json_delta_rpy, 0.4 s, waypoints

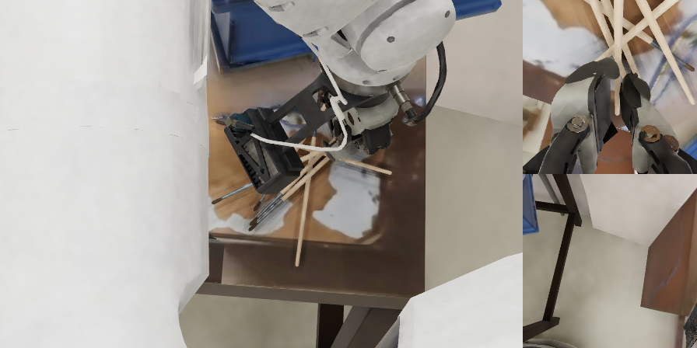R 455 -237 298, 81 13 -57, 17 -99 1, 120. L 388 97 30, 2 -4 -100, 85 52 -1, 2. Camera -16 200 845, 40 -3 -92, 7 -100 6

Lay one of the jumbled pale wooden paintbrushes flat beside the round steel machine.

{"left": {"position": {"x": 10.7, "y": 139.3, "z": 3.7}, "rotation": {"roll": 1.1, "pitch": 0.3, "yaw": 26.6}, "grip": 0.00}}
